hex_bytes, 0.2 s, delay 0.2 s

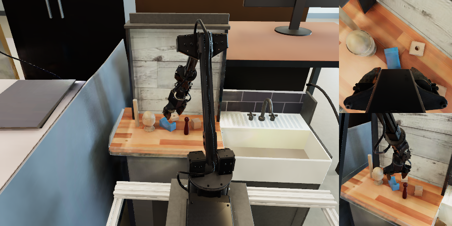R 9 495 787, -25 91 33, 80 0 60, 48. Camera 569, 0 53 85, 100 0 0

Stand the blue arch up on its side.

7DE7E786E8077F67A51A2
